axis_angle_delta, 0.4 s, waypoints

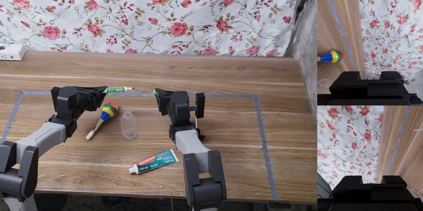R 510 -108 219, 95 21 -22, -22 -2 -97, 13. L 516 81 217, 92 -29 -25, 27 0 96, 15. Camera -330 -138 1166, 63 2 -77, 3 -100 0

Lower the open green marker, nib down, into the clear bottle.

right position: -4.1 1.0 -1.2; rotation: -0.72 -0.39 0.57 33.9; gripper: 0.0
left position: -1.0 -1.5 0.5; rotation: 0.90 -0.13 -0.42 21.5; gripper: 0.0
